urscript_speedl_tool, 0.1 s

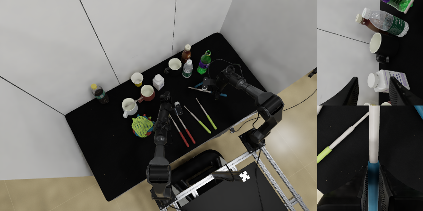R 306 1230 455, -8 99 -6, 17 7 98, 13. L 37 1149 406, 18 38 91, 31 85 -42, 36. Camera 1362, -1 96 29, 100 1 0

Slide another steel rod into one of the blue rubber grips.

speedl(in_tool([-0.064, -0.041, 0.057, -0.09, -0.09, 0.66]), a=5) # right
rq_move(255) # right
speedl(in_tool([-0.136, -0.088, -0.054, 0.07, -0.56, -1.55]), a=5) # left
rq_move(168) # left
